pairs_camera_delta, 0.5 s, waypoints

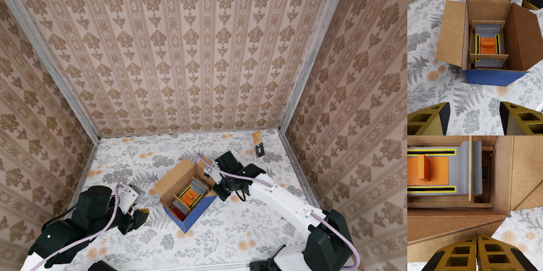R 62 218 787, -32 40 86, 66 -56 50, 0. L -214 242 647, 47 5 88, 77 46 -44, 49. Camera 896, -1 -67 -74

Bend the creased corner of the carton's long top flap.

R: position x=+3 y=+11 z=-3 rotation rx=-0.8 ry=-0.2 rz=-0.3 | L: position x=+3 y=+0 z=-3 rotation rx=+1.3 ry=+1.5 rz=+0.8 grip=+1
